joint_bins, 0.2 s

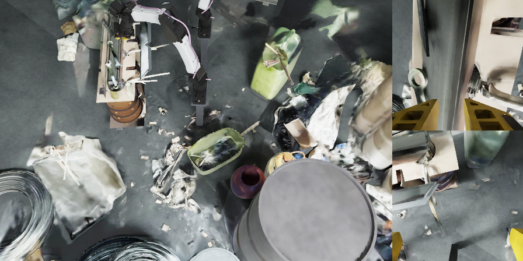R joints -13 77 98 -82 -7 -10, 279 -275 718, 50 0 -87, -1 -100 -1, 94. L joints -27 113 96 -45 -4 51, 439 21 538, 44 -16 -88, -88 -26 -39, 22. Camera -50 1163 1759, 3 -45 -89, -100 -7 0

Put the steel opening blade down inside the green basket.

128 128 128 128 128 128 255 111 130 125 137 100 128 58
